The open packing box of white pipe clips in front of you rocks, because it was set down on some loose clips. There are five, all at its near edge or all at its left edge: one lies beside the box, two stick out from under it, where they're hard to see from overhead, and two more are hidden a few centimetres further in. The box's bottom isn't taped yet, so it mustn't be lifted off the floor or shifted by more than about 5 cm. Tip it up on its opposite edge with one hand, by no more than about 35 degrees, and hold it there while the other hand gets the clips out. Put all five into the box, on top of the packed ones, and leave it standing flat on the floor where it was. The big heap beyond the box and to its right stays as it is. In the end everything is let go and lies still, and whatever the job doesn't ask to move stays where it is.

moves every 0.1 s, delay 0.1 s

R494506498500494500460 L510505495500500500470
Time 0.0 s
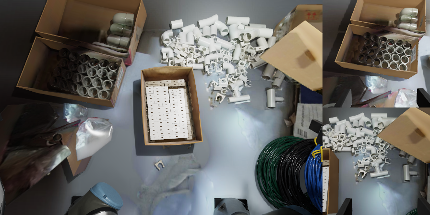C582 R589590259500587549600501499088 L407586261499586551600501500087

R488512497501489501460 L521510490500500500470
R476524493502478501460 L541519480501499500471
R470531491502471502472 L553525474502499500487
R464537489503465502487 L562530469
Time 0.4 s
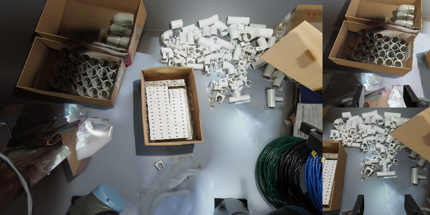C582 R584595257490587549599502517053 L416591256499586551600501501057

R463538489503465502500 L562531469502499500500
R462539488503465502500 L563532468
R462540488502465502500 L562532468502498500500
R461541488502465502500 L562533469
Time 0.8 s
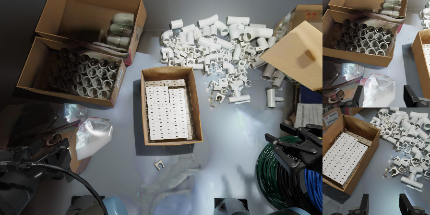C582 R570610253467585542581503558045 L439602244498585553600501502057

R461542488503465502500 L562534469502498500500
R460543488503465502500 L562535469
R459544488503464502500 L562536469501499500500
R456546487502464502500 L561536470501499500500
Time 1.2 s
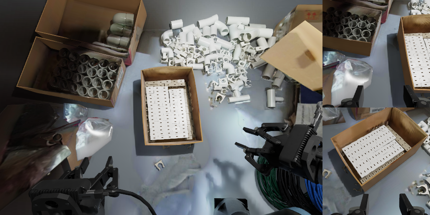C582 R557623249451583528552502585045 L459613234497584555600501504057

R455548486502464502500 L562537470
R454551487502467502500 L561538470502498500500
R454553488502470502500 L561539470
R464543491502480502500 L558538470
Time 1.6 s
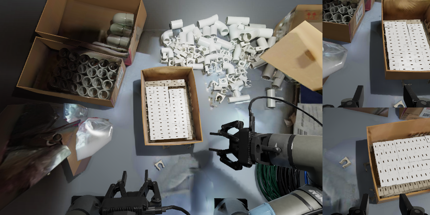C582 R538643244441581503505500600045 L484629221496583556600500506057

R474532494501489501500 L557537471501499500500
R488515497500497500500 L545528478
R495507499 L533521484
L515509493
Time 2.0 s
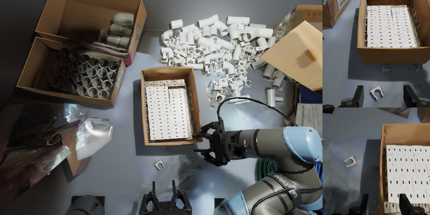C582 R530654242440580495491499600045 L503641211495582557600501508057

L507503497
hold
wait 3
R493507498
R487515497501500500500
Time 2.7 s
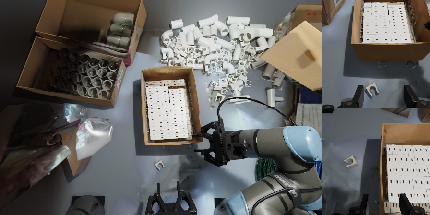C582 R530654242440580495491499600045 L505643210495582557600500508057

R481523495
R480525496
R484520497500499500460
R488515498500499500460
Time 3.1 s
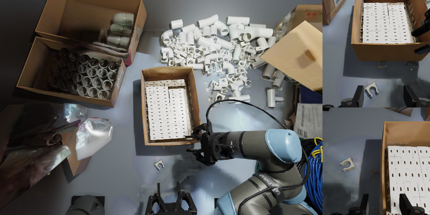C582 R523661241440580496491498600045 L505643210495582557600500508057

R495507499500500500460
R497504499500500500470
R500501499500500500485
R500501498500500500495
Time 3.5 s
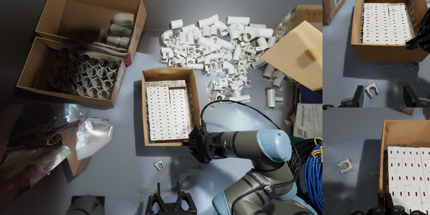C582 R521664241440580496490498600005 L505643210495582557600500508057

hold
hold
hold
hold
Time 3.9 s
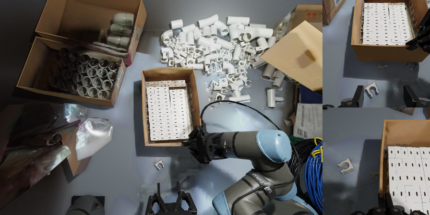C582 R521664241440580496491498600004 L505643210495582557600500508057

R500498501499500500497 L499504500
R500495502498500500497 L498507500
R500489504496500500497 L497515501498501500500
R499485507495500500497 L496519502497502500500
R498480510493500500497 L495527503496502500500
